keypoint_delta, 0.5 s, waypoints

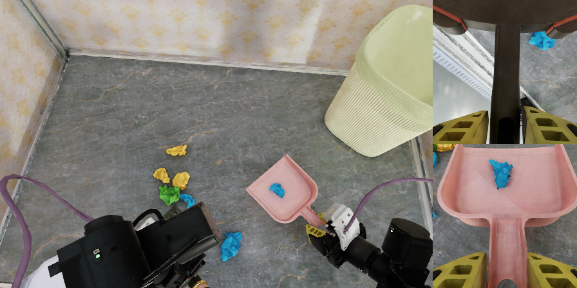R 225 658 80, -53 60 60, 75 1 66, 25. L -49 543 -23, 24 96 -14, 65 -5 76, 23. Camera 757, 0 92 39, 100 0 0

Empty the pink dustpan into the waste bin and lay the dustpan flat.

R500492491508502502468502472 L489502503483501480510499518
